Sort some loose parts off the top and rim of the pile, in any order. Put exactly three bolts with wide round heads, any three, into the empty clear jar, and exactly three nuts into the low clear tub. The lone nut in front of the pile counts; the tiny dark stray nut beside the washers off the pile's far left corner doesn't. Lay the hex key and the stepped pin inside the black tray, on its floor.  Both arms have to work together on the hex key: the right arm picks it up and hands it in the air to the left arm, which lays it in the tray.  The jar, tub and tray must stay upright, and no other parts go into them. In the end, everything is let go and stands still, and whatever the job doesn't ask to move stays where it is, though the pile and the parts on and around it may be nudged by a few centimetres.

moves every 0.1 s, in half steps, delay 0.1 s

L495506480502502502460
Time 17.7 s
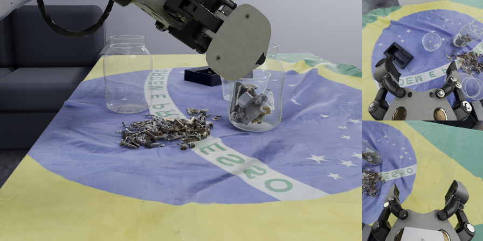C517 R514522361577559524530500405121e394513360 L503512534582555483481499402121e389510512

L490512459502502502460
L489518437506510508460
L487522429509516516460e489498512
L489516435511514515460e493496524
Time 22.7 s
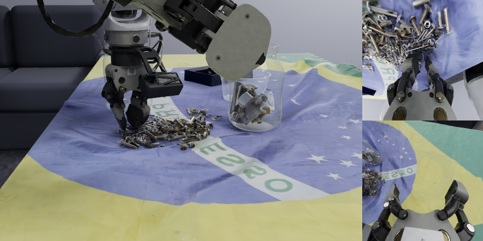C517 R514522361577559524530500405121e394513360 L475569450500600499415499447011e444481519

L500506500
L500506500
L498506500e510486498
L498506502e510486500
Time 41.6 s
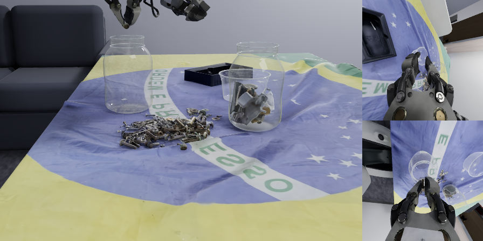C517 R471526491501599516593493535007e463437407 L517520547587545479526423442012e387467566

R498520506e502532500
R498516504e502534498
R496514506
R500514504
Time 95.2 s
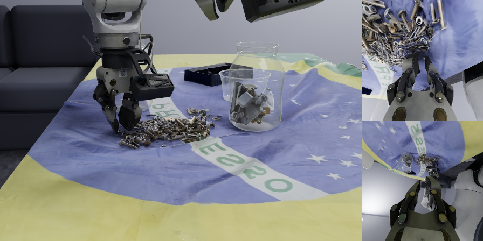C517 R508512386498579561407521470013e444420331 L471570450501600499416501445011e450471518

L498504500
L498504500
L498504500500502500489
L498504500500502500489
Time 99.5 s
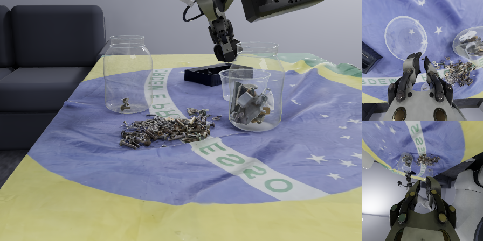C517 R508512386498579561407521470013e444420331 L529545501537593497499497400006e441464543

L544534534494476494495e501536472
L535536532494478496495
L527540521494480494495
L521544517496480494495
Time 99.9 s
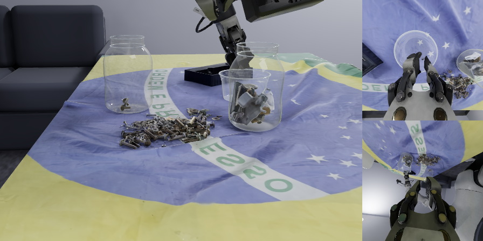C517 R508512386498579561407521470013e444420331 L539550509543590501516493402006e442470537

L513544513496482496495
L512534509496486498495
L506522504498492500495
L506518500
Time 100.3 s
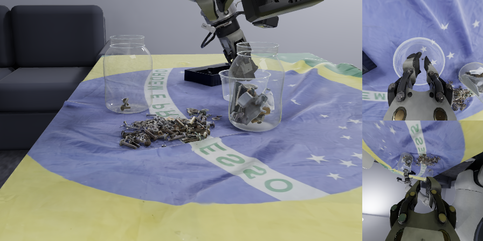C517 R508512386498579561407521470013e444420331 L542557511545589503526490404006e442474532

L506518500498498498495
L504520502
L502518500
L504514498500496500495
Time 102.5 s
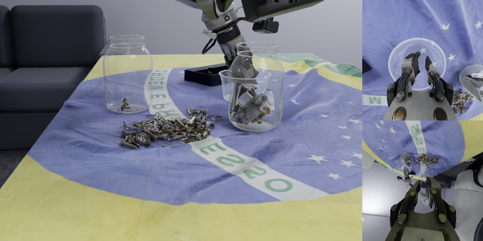C517 R508512386498579561407521470013e444420331 L542559510545589503526490404012e442475531

L475446475510538504500
L473450473510536504500
L468456464510536504500
L466462462510536504500
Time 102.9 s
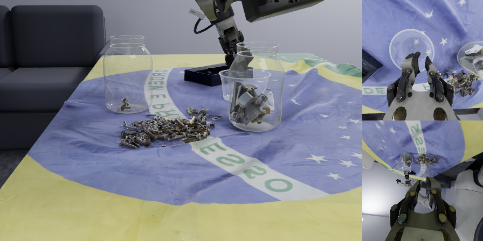C517 R508512386498579561407521470013e444420331 L536549504542591496500496400012e441469539

L462470458510538504500
L462474456510536504500
L462482454510536504500e500494504
L462486452510536504500e500498500
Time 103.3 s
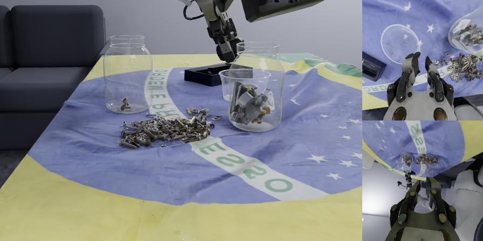C517 R508512386498579561407521470013e444420331 L528543495537593492473502404012e441465542

L462492448508536506500
L463494446508536504500
L462498448508536504500
L461502446510538506500
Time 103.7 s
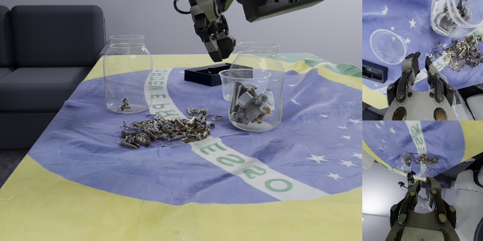C517 R508512386498579561407521470013e444420331 L520542484530595488449506414012e442464541

L464504446510536504500
L465506444508536504500
L464510448510536506500
L466512446510538504500
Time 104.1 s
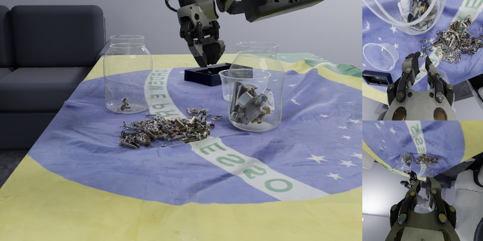C517 R508512386498579561407521470013e444420331 L512543473523596487427508432012e445463537

L468514446510536504500e516512467
L468516448510536504500e516512463
L471518445508536506500
L472518449510536506500
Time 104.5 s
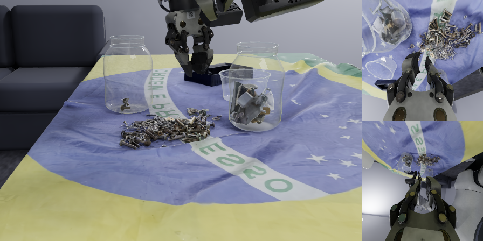C517 R508512386498579561407521470013e444420331 L506545463517598487413508452012e448464531

L474520449510534504500
L474522447510534504500
L474524449510536504500
L478524449510536504500
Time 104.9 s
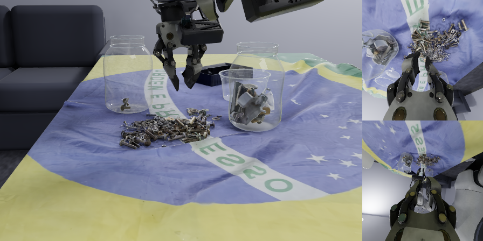C517 R508512386498579561407521470013e444420331 L499550450508599490402506480012e453465518

L480526449510536504500
L482528449510534504500
L491518472506520502500
L493518478504516500500
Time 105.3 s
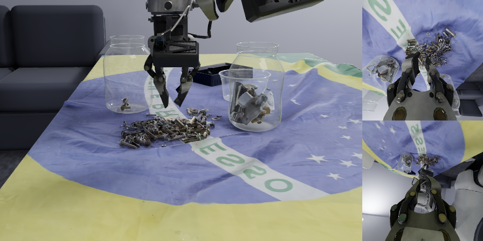C517 R508512386498579561407521470013e444420331 L495555440503600494400503504012e455466507

L493522480506520502500
L487522471506520504500
L495516484504512500500
L496516492504508500500
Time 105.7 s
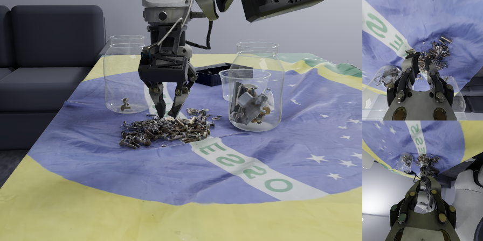C517 R508512386498579561407521470013e444420331 L493559434500600497402501518012e454468498

L498518494504506500500
L498516492
L498514496502504500500
L498514498
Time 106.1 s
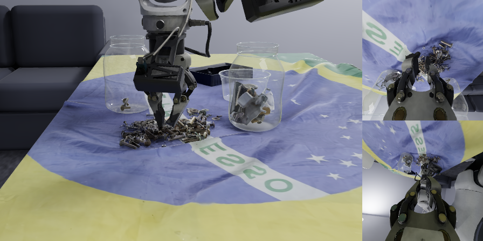C517 R508512386498579561407521470013e444420331 L493561432500600498402500522012e454469494

L498514496
L498514496502504500500
L498510498
L500506500
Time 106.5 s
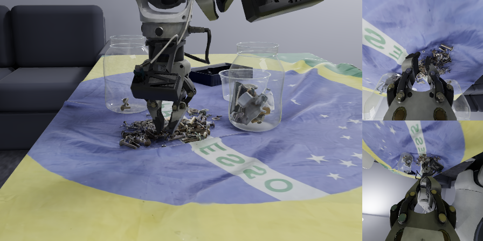C517 R508512386498579561407521470013e444420331 L492564431500600499403500524012e453470492

hold
hold
L500502504
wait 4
L498510498
L494522494
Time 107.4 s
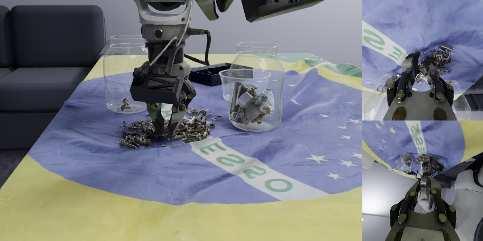C517 R508512386498579561407521470013e444420331 L492565431500600499403500524012e453470491

L494522494
L498516496
L500512500
L500510500
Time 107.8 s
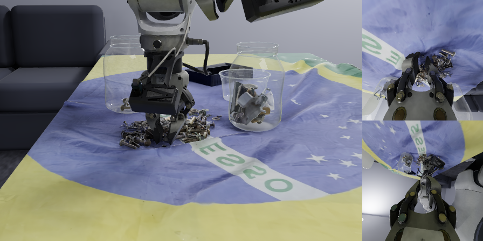C517 R508512386498579561407521470013e444420331 L492568430500600499403500524012e451472489

L500508498
L500506498
L498504498
L500504500
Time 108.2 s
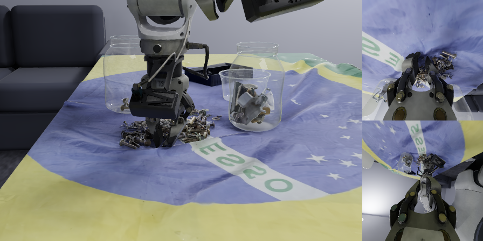C517 R508512386498579561407521470013e444420331 L492570430500600499403500524012e451472488

L498504500
L498504500
L498504500500500500489
L498504500500500500489
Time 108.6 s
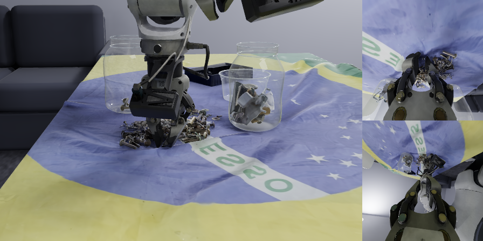C517 R508512386498579561407521470013e444420331 L492570430500600499403500524009e451472487

L496504500500500502494
L496504500500500502494
L498504500500498500494
L498492500
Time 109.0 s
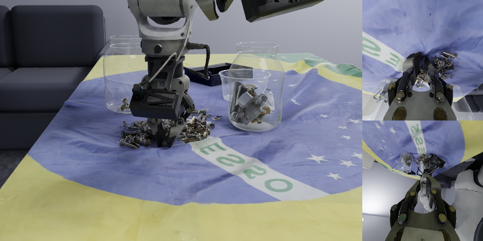C517 R508512386498579561407521470013e444420331 L492570430500600499403500524006e451472488

L496480500
L500458500
L504444498
L506462496
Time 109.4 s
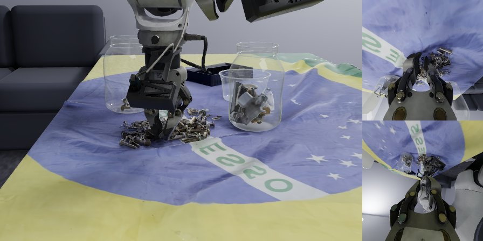C517 R508512386498579561407521470013e444420331 L491565431500600500403500524006e452471490

L504486496
L502496498
hold
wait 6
L501486516500496500494
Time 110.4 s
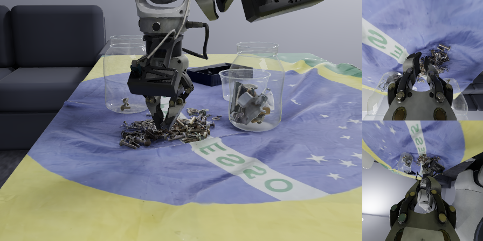C517 R508512386498579561407521470013e444420331 L492561430500600499403500524006e453469493

L503474530498494500494
L510468547494480498494
L512468553492468496494
L515470557492466494494
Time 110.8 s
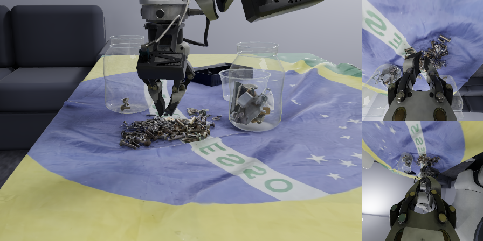C517 R508512386498579561407521470013e444420331 L493556437501600497401502512006e454467502

L515472555492466494494
L517472557490466496494
L519474557490466496494
L523476557492466494494
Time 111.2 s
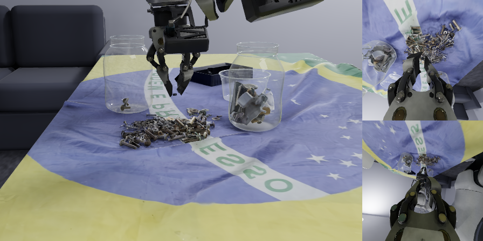C517 R508512386498579561407521470013e444420331 L497551449507599492401506485006e453465517

L522476553492466496494
L524480553490464496494
L525482555490464494494
L527484555492466496494
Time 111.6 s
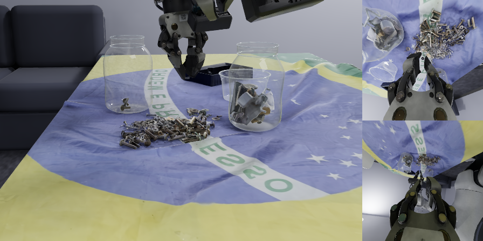C517 R508512386498579561407521470013e444420331 L503546460514598489409509459006e449464529

L530484553492466496494
L532484552490464496494
L532488552490464496494
L534490552492464494494
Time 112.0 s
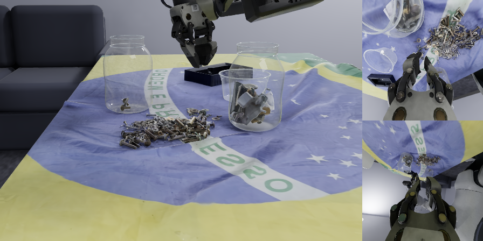C517 R508512386498579561407521470013e444420331 L510542472521597487424508436006e445463537

L534492554492466494494
L536496552492466496494
L539498554492464496494
L540502552490464496494
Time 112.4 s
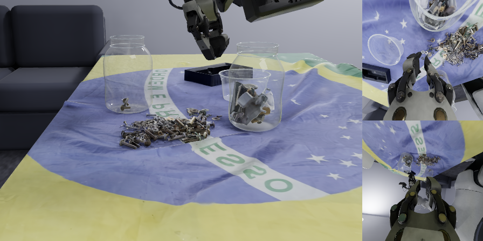C517 R508512386498579561407521470013e444420331 L518540482529595488443507418006e442464541

L539504554490464496494
L540510552492464496494
L542514550492462496494
L540520548492464496494e492528490
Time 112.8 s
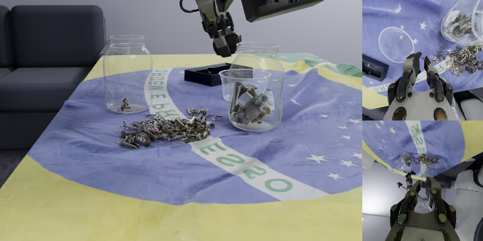C517 R508512386498579561407521470013e444420331 L527541493535593491468503405006e441466542

L538524544492464496494e495530486
L534534542490464496494
L532538540492464496494
L528546537492464496494
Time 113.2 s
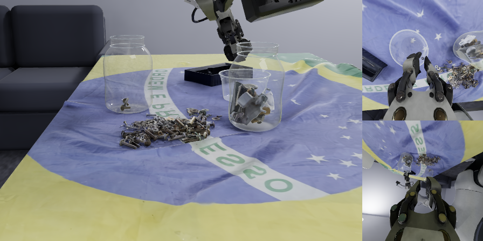C517 R508512386498579561407521470013e444420331 L536546503541591496494498400006e440470539

L527550529490466496494
L511534517494480498494
L508532510496482498494
L514534511496478498494
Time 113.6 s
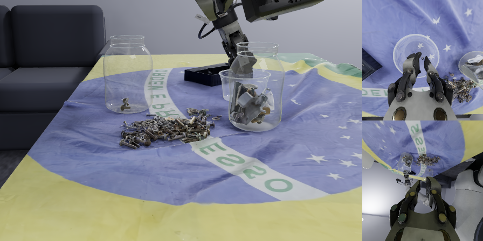C517 R508512386498579561407521470013e444420331 L540553509545589500514493401006e440475534

L508538510496480500494
L506524506496488498494
L504522504498492500494
L504522502
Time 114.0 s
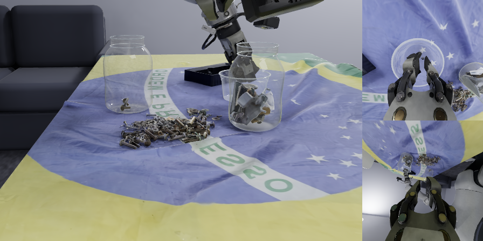C517 R508512386498579561407521470013e444420331 L543558511546589503526490404006e441478530

L504518498498498500494
L504514502498496498494
L504514502
L502516500
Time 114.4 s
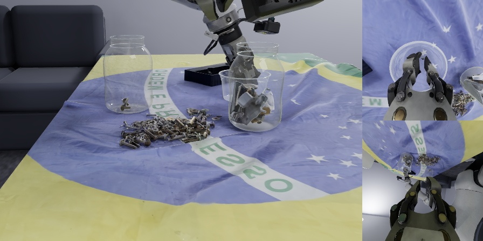C517 R508512386498579561407521470013e444420331 L544562512546589504528489405006e442479527

L504516500500498500494
L504512500
L502504498498498500514
L502500498498498500505
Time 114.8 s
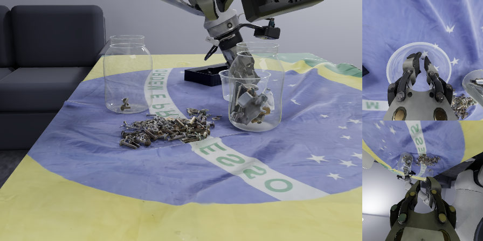C517 R508512386498579561407521470013e444420331 L544564512546589504530489405007e443479525

hold
hold
hold
hold
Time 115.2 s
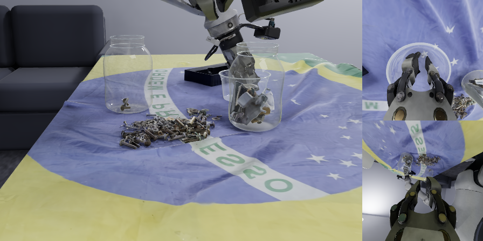C517 R508512386498579561407521470013e444420331 L544564512546589504530488405011e443479525

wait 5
L492480498502504500500
L484462495502506500500
L476452489504520502500
L471450483506534504500
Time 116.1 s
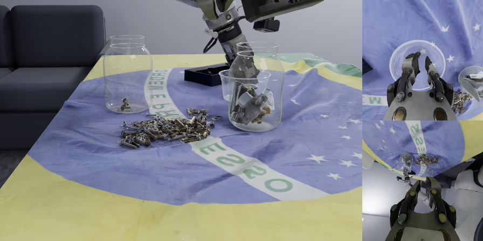C517 R508512386498579561407521470013e444420331 L542559511546589503527489404011e441478530

L471448475508536504500
L469452473508536504500
L466460462508538504500
L462466464508536504500
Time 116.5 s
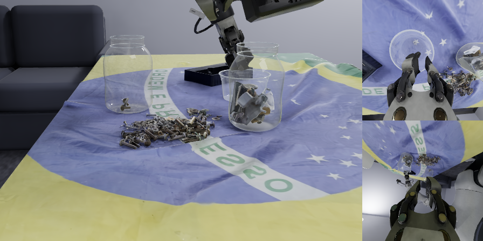C517 R508512386498579561407521470013e444420331 L536549504542591495501494400011e439473538

L458474456506536504500
L458480456508534504500
L456488456508534504500e494500508
L454492454506536504500e494502506
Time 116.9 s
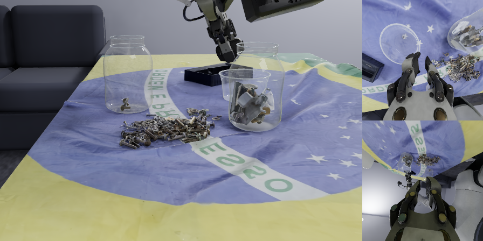C517 R508512386498579561407521470013e444420331 L528543495537592489475498403011e438470542

L454498452506534506500
L454500452508536504500
L454504450506536504500
L454508450506536506500
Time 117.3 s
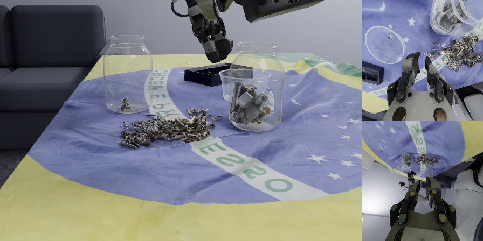C517 R508512386498579561407521470013e444420331 L519543485531594484451501413011e438469542

L454510452508536504500
L454510450508536504500
L454516450508536506500
L456518450506536504500
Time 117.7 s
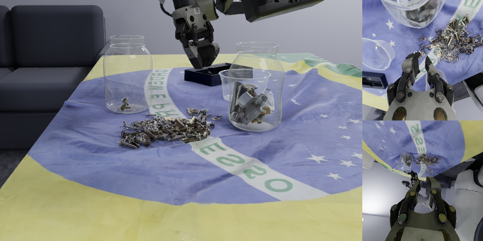C517 R508512386498579561407521470013e444420331 L510544475522596482430503428011e440469540

L456520452506536504500e507514478
L456522454508536504500
L456526450506534506500
L456528452508534506500
